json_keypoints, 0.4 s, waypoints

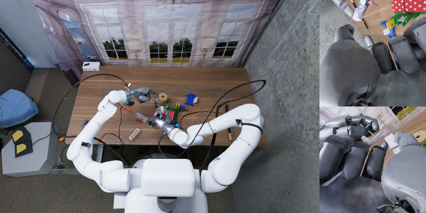R 453 13 290, 99 -12 -1, -12 -99 8, 16, tips -61 -148 231, -60 -172 231, -26 -135 139, -12 -144 129, 5 -151 122. L 485 45 321, -45 -70 -55, 85 -15 -51, 28, tips -69 149 218, -68 186 218, -32 147 125, -13 153 117, 9 153 118. Camera -107 31 1335, 48 0 -88, 1 -100 1
{"right": {"points": [334.2, 27.8, 291.4, 455.5, 31.2, 288.3, 451.1, -4.8, 291.2], "thumb": [-61.3, -147.8, 230.8], "index": [-59.8, -172.0, 231.3], "middle": [-26.0, -134.9, 138.8], "ring": [-11.7, -143.5, 128.8], "little": [5.4, -150.9, 122.4]}, "left": {"points": [539.2, 129.6, 386.3, 505.1, 41.7, 308.2, 464.2, 48.9, 333.0], "thumb": [-68.8, 149.2, 218.2], "index": [-68.0, 185.8, 218.0], "middle": [-31.6, 146.8, 124.9], "ring": [-13.0, 153.3, 116.9], "little": [8.7, 152.7, 118.4]}}

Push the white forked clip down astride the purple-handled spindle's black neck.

{"right": {"points": [334.2, 27.9, 291.5, 454.5, 23.2, 289.0, 452.1, 3.4, 290.6], "thumb": [-61.4, -147.7, 230.9], "index": [-59.7, -171.9, 231.2], "ring": [-11.8, -143.6, 128.7]}, "left": {"points": [520.7, 97.1, 357.0, 485.8, 7.5, 281.0, 443.4, 16.3, 306.8], "thumb": [-68.8, 149.3, 218.2], "index": [-67.9, 185.5, 218.0], "middle": [-31.6, 146.9, 124.8]}}
